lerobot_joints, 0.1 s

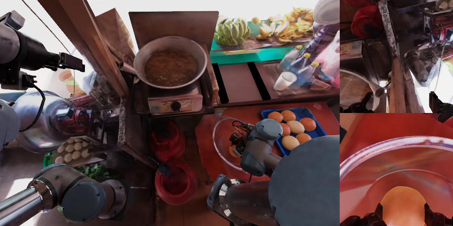R joints 64 -89 157 -157 -90 25, 288 -295 50, 0 0 -100, 77 64 0, 63. L joints 73 -127 111 -103 -81 -15, 374 371 513, 49 1 -87, -1 100 1, 88. Camera 73 2 843, 45 9 -89, 11 -99 -5
{"right_j1.pos": 63.8, "right_j2.pos": -89.0, "right_j3.pos": 156.6, "right_j4.pos": -157.0, "right_j5.pos": -89.6, "right_j6.pos": 24.7, "right_grip.pos": 71, "left_j1.pos": 72.6, "left_j2.pos": -126.8, "left_j3.pos": 111.4, "left_j4.pos": -102.6, "left_j5.pos": -80.8, "left_j6.pos": -14.8, "left_grip.pos": 100}

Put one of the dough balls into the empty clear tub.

{"right_j1.pos": 63.5, "right_j2.pos": -103.7, "right_j3.pos": 152.0, "right_j4.pos": -137.6, "right_j5.pos": -89.6, "right_j6.pos": 23.5, "right_grip.pos": 72, "left_j1.pos": 72.6, "left_j2.pos": -126.8, "left_j3.pos": 111.4, "left_j4.pos": -102.6, "left_j5.pos": -80.8, "left_j6.pos": -14.8, "left_grip.pos": 100}
